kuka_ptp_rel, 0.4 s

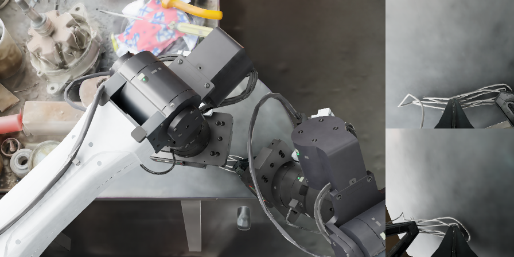R joints 30 49 49 -44 -16 71, 204 -59 213, 46 58 -67, -35 -57 -74, 0. L joints -45 93 98 -84 3 -35, 222 -1 229, 11 -18 -98, -19 -97 16, 0. Camera -12 -4 897, 37 2 -93, 1 -100 -2

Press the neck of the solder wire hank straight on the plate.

L: PTP_REL {A1 0.41, A2 -0.71, A3 -3.38, A4 2.39, A5 0.29, A6 0.17}
